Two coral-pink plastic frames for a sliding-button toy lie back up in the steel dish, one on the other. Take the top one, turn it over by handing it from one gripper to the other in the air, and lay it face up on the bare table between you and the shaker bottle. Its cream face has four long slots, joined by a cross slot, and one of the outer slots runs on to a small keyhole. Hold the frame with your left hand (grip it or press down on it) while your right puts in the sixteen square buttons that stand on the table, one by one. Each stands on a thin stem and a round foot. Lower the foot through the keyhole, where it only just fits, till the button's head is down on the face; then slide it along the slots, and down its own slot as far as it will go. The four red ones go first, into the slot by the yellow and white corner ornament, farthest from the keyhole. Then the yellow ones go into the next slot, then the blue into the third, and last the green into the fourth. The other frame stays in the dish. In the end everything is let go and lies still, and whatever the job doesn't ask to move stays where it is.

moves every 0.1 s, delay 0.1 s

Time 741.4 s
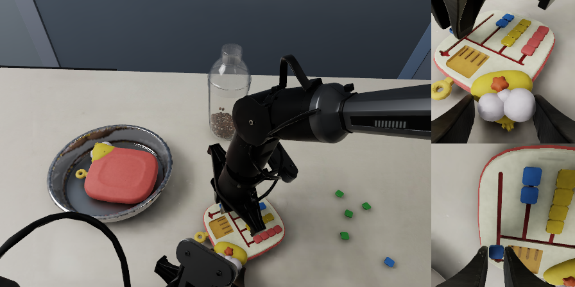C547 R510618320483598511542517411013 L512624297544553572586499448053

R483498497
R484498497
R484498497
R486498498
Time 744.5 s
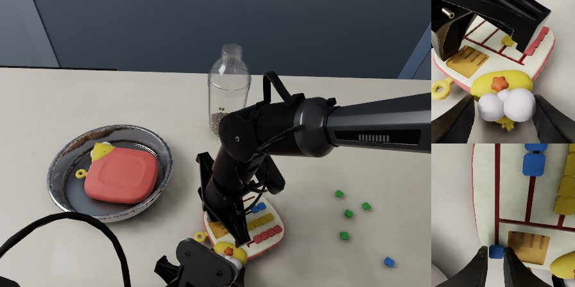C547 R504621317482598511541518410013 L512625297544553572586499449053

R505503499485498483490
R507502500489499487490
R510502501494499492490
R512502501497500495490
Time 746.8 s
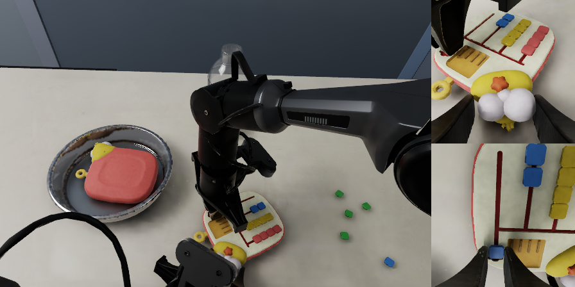C547 R506622319498600496544497410013 L511625297544553572586499449053

R515498506
R515498505
R512499504
R511499502
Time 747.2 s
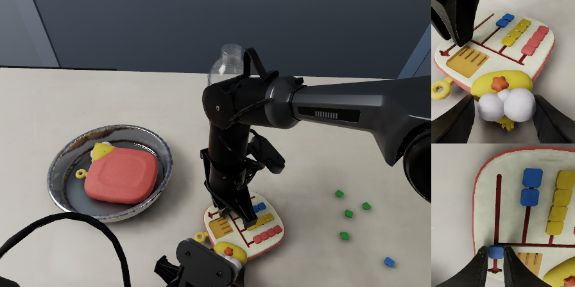C547 R511622321498600495544497410013 L512625297544553572585499448053

R509499501
R509499501
R507499502
R508499501
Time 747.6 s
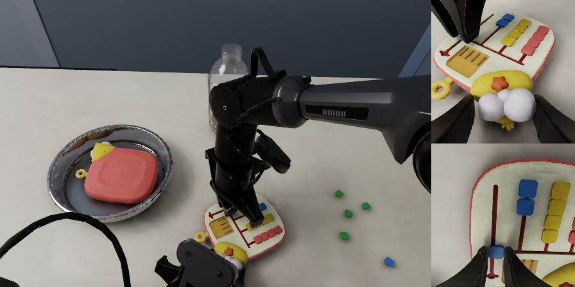C547 R512622320498600495545497411013 L512625297545553572585500448053

R506498500
R503498498
R501498497
R500498495
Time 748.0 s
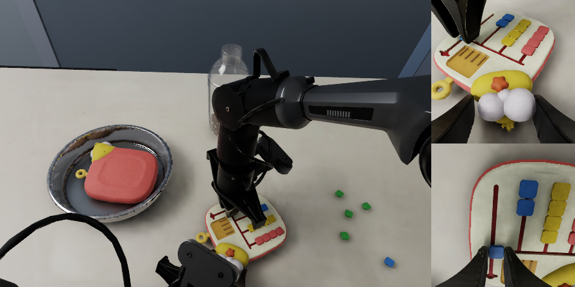C547 R513622320498600496545497411013 L512625297545553572585499447053

R498498494 L498500501
R496498493
R496498495
R496498497
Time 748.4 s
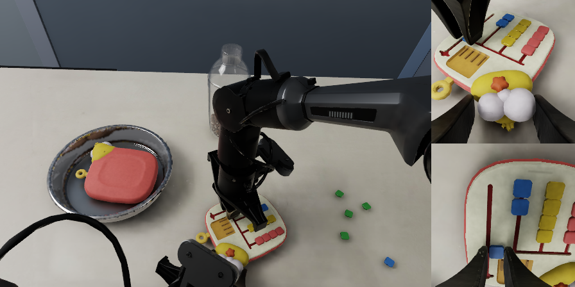C547 R513622319498600495544496410013 L512625297545553572585499447053

R496498497
R496498498
R496498498
R496498498
R496499498
R496499499
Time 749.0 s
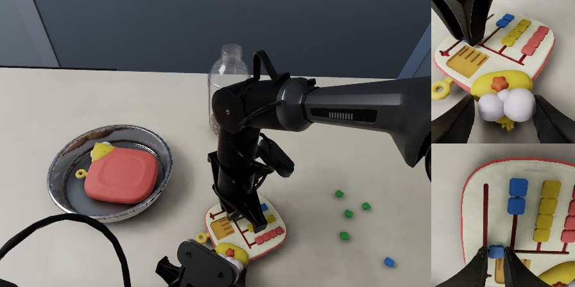C547 R513622318499600495544496410013 L512624297545553572585499448053

R497499500
R497499500
R497499500
R498499500
R498499501
R498499501
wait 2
R499499498
R500499495
R502499492
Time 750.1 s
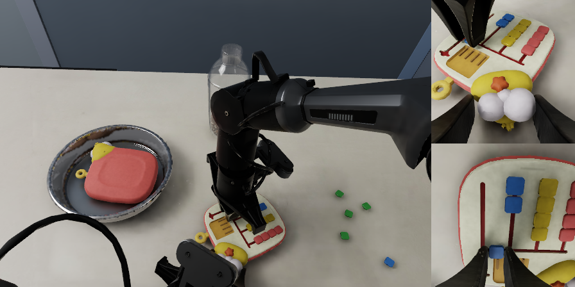C547 R513622318499600496544497410013 L512624297544553572586499448053

R503498489
R503498490
R503497491
R499497499
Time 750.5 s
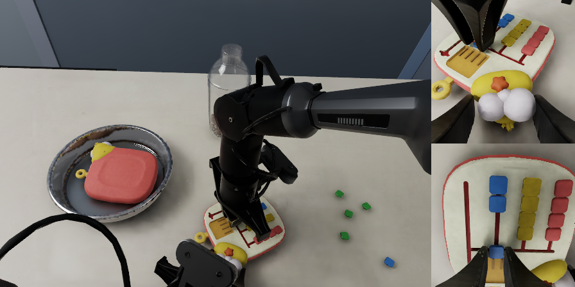C547 R515621314499600495544496410013 L512624297544553572586499448053

R496497505
R494497510
R493497512
R495498511 L503500498
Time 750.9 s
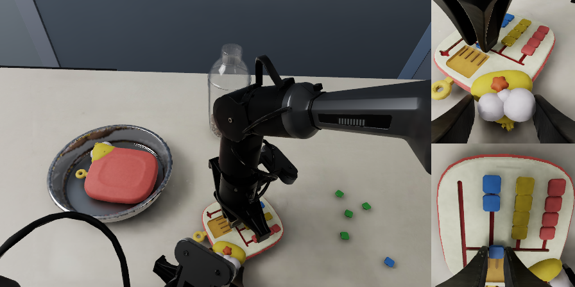C547 R514621315499600495544496410013 L511625298543553573586499449053

R497498511 L503500497
R501498511 L503500497
R504498511 L503500498
R506499509 L503500499
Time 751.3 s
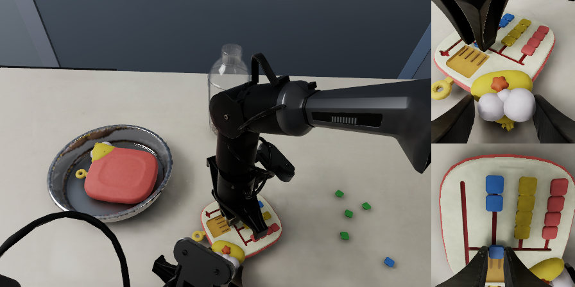C547 R513621315500600495544495411013 L511625298543553573586499450053

R508500507 L503500499
R510501505 L502500499
R510500504 L502500499
R509500504 L502500499
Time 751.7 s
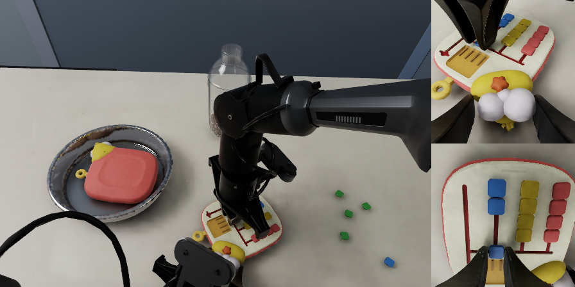C547 R514621316498600495544497410013 L511625297543553573586499449053

R507500504
R507499504
R506499504
R506499504
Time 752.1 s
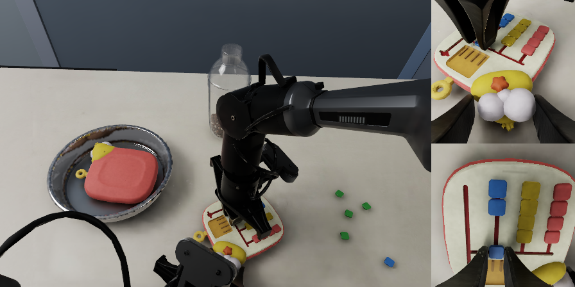C547 R515622316498600496544497410013 L511625297544553572586499449053

R505499503
R503499502
hold
hold
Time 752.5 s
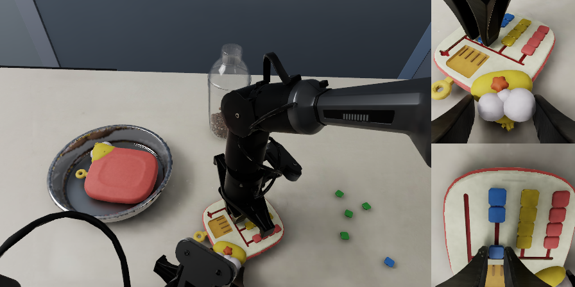C547 R516622317498600495543497410013 L511625297544553572586499449053

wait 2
R506501502
R512501504
R515501505
R515502507
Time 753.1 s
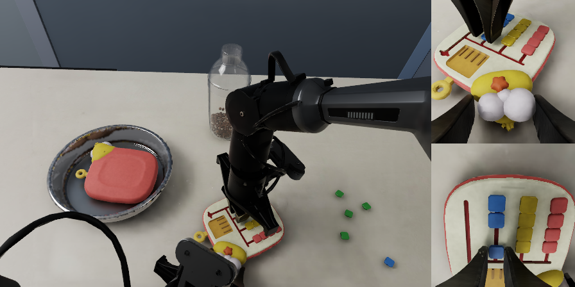C547 R519621318498600495543497410013 L511625297544553572586499449053

R513502506
R512502506
R509502505
R507502503
